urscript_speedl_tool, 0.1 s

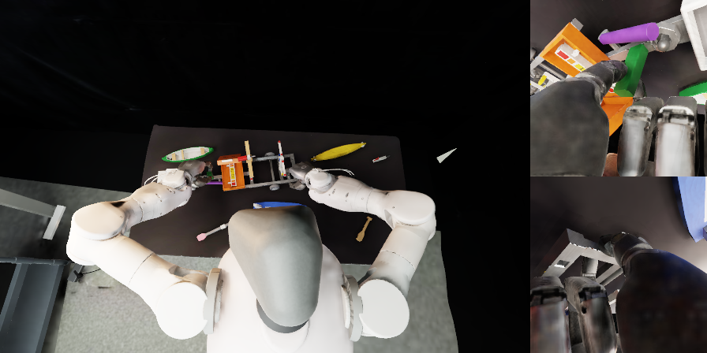R 111 1127 380, -24 97 -6, 15 -3 -99, 10, tips -39 -88 190, -36 -106 193, -20 -80 98, 0 -81 92, 18 -88 81. L -227 1082 394, 33 94 4, -18 2 98, 12, tips -38 86 187, -37 111 193, -16 79 100, 3 80 94, 21 85 83. Camera 1156, 0 94 34, 100 0 0

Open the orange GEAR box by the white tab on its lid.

speedl(in_tool([-0.003, -0.003, -0.005, 0.00, 0.00, 0.00]), a=5) # right
rq_move(255) # right
set_thumb([0.000, 0.000, 0.000]) # right
set_index([0.000, 0.000, 0.000]) # right
set_middle([0.000, 0.000, 0.000]) # right
set_ring([0.000, 0.000, 0.000]) # right
set_little([0.000, 0.000, 0.000]) # right
speedl(in_tool([0.001, 0.006, -0.002, 0.00, 0.00, 0.00]), a=5) # left
rq_move(255) # left
set_thumb([0.000, 0.000, 0.000]) # left
set_index([0.000, 0.000, 0.000]) # left
set_middle([0.000, 0.000, 0.000]) # left
set_ring([0.000, 0.000, 0.000]) # left
set_little([0.000, 0.000, 0.000]) # left
